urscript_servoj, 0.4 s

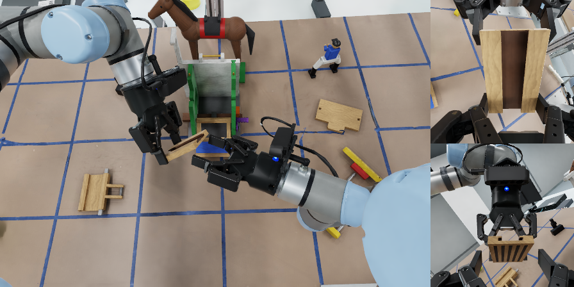R joints 96 -62 138 -254 -30 31, 397 31 266, 41 91 -3, 76 -36 -54, 79. L joints -96 -109 -86 -116 69 106, 405 102 229, -65 -29 -71, -76 36 55, 64. Camera 175 -20 791, 40 4 -91, -2 -100 -5
servoj([1.6669, -1.0828, 2.4101, -4.4267, -0.5184, 0.5341]) # right
rq_move(26) # right
servoj([-1.6829, -1.8947, -1.5001, -2.0219, 1.2122, 1.8542]) # left
rq_move(68) # left

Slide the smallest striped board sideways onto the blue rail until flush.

servoj([1.7002, -1.0687, 2.3822, -4.4122, -0.5512, 0.5386]) # right
rq_move(23) # right
rq_move(185) # left
